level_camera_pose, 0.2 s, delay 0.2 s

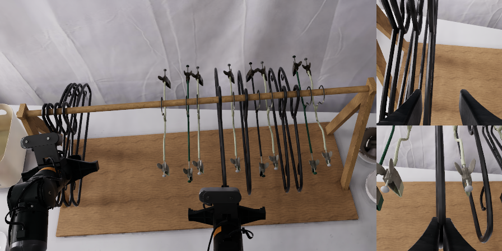R 24 805 352, 2 44 90, 100 -1 -2, 4. L -337 755 421, -6 71 71, 99 -2 10, 36. Camera 1075, -6 83 56, 100 8 0
R506701338502544590600499498004 L416689355494571571599498510036

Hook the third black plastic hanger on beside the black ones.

R508701321496547588600500505000 L429680352494558581596480521036
